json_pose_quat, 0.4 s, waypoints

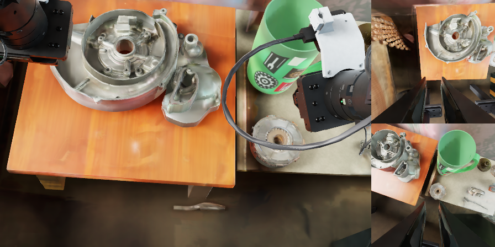R 260 -228 170, 44 12 -89, 26 -97 0, 27. L 312 125 189, 25 -2 -97, -9 -100 0, 29. Camera -5 3 697, 39 -11 -91, -4 -99 10
{"right": {"position": [0.260, -0.228, 0.170], "rotation": [0.031, -0.964, -0.127, -0.231], "gripper": 0.027}, "left": {"position": [0.312, 0.125, 0.189], "rotation": [0.004, 0.991, -0.047, 0.125], "gripper": 0.029}}

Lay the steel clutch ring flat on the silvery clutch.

{"done": true}
